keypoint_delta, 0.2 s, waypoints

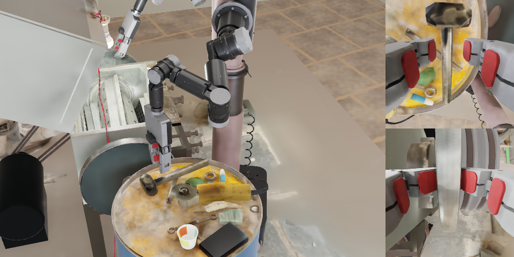R -428 1310 2358, -46 88 -11, -23 0 97, 15. L -129 1279 1417, 0 100 1, -47 0 88, 55. Base. Head 14 58. Camera 1378, 0 61 79, 100 0 0

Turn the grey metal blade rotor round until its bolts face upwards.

R495497499501501505504501496 L500500500502500496498500504 B500500500 E499501
